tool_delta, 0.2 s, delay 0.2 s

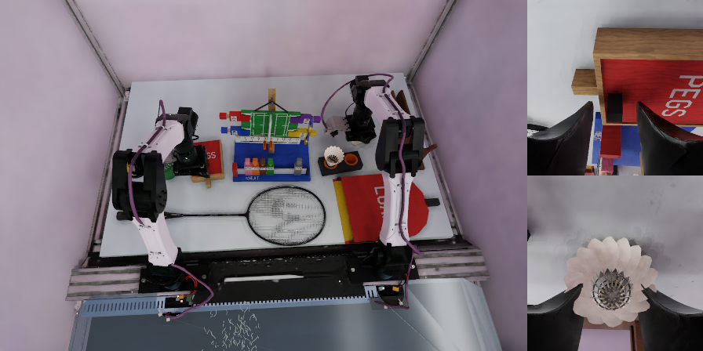R 344 959 664, 3 100 0, -15 0 99, 44. L -210 927 513, 0 100 -2, -13 2 99, 40. Camera 978, -1 88 47, 100 2 0

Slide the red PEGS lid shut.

R500500500500500500471 L500498502502500500499
